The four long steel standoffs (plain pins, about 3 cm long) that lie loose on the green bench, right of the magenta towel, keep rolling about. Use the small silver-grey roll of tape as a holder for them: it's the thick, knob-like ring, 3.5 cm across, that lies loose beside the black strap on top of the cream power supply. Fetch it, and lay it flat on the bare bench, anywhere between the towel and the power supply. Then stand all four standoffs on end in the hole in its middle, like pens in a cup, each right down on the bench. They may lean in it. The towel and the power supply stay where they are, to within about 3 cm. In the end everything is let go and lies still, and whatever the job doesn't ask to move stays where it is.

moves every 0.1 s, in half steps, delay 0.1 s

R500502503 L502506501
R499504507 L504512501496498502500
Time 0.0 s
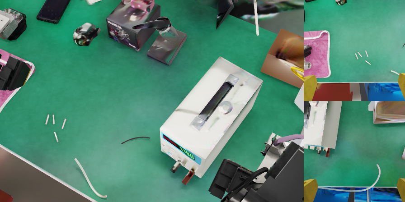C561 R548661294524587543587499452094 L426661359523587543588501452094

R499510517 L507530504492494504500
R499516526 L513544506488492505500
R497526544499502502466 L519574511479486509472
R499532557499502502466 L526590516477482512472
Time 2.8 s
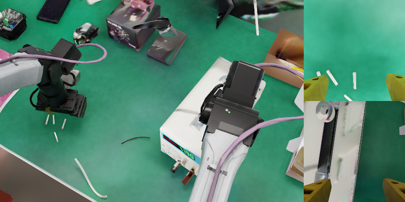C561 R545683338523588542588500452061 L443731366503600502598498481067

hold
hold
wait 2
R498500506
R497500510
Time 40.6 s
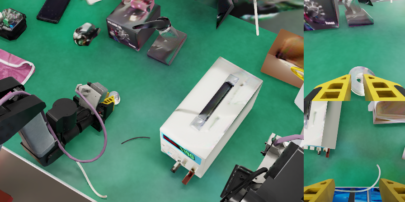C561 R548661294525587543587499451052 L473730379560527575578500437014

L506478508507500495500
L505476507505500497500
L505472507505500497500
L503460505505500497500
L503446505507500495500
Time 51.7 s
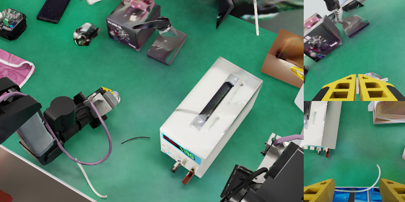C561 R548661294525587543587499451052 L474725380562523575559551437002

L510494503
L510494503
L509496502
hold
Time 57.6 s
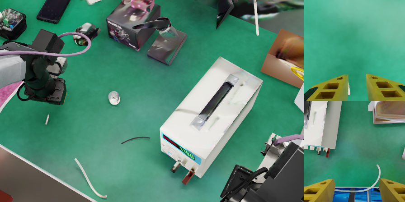C561 R548661294525587543587499451052 L433728372500600509599501485020

L472538456468492504500
L485530469480494502500
L489528475486496501500
L488526477489496501500
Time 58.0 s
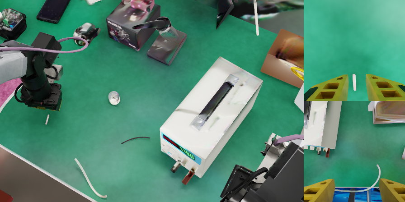C561 R548661294525587543587499451052 L431731370500600502599501487020

L488526477489496501500
L488522477487496502500
L488520480487496502500
L487518478487496502500
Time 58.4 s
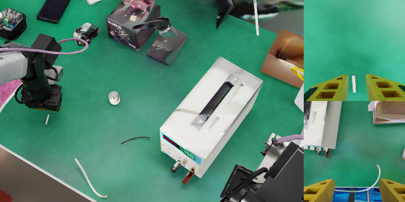C561 R548661294525587543587499451052 L431733370500600501599500487020

L488516480489498501500
L490512481490498502500
L493508484493498502500
L496504486493500502500
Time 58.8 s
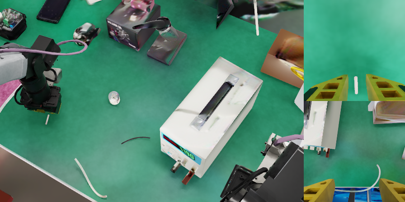C561 R548661294525587543587499451052 L430734368500600498599500488020

L498502490
L498502493
hold
hold
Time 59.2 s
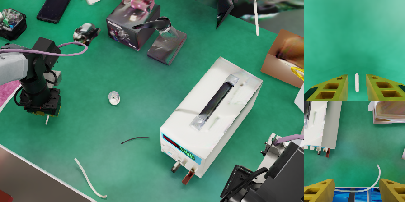C561 R548661294525587543587499451052 L429735367499600496599501488020

hold
L500502500
L500504500
L498512496496500502500
L497520495493500502500
L498524493492500504500
L497522495493500502500
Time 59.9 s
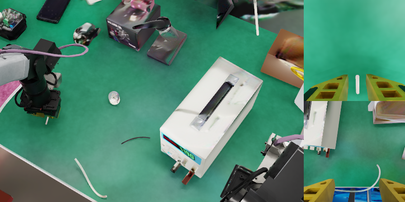C561 R548661294525587543587499451052 L429737366498600493599501488020

L498520496495500503500
L497520495495500503500
L498520496
L498520496
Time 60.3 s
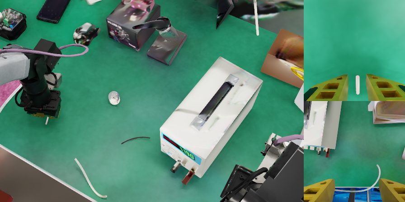C561 R548661294525587543587499451052 L429736366498600493599501488020

L498520496495500503480
L498520496496500502480
L495520490495500503494
L495520488493500502500
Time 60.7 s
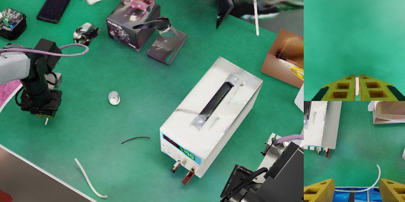C561 R548661294525587543587499451052 L429737366498600493599501488003

L493510481488500505500
L489502475484500507500
L495480493490502505499
L502460510499502504499
L521436544523506498499
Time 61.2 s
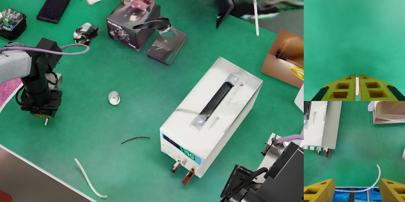C561 R548661294525587543587499451052 L429736365497599488599502488003

L541418579545510493499
L560412590568516487499
L576404596589522481499
L588402579603528474499
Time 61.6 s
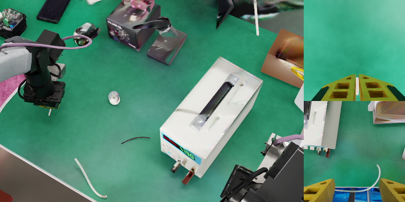C561 R548661294525587543587499451052 L435729373501600509599501483003

L591406563607532472499
L600400553613536465499
L609386550620538457499
L611368542625538448499
